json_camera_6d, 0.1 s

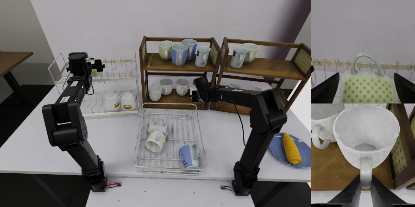R 245 -36 965, 6 1 100, 100 4 -6, 13. L -342 -210 852, -18 -56 81, 98 -10 15, 75. Camera 704, 0 -76 -65
{"right": {"position": [0.245, -0.036, 0.965], "rotation": [0.039, -0.999, 0.004, 0.997, 0.038, -0.059], "gripper": 0.013}, "left": {"position": [-0.342, -0.210, 0.852], "rotation": [-0.002, -0.823, -0.568, 0.983, -0.105, 0.148], "gripper": 0.075}}

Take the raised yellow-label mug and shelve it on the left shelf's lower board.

{"right": {"position": [0.241, -0.035, 0.985], "rotation": [0.031, -1.000, -0.006, 0.999, 0.031, -0.039], "gripper": 0.000}, "left": {"position": [-0.342, -0.210, 0.852], "rotation": [-0.002, -0.822, -0.569, 0.983, -0.105, 0.148], "gripper": 0.074}}
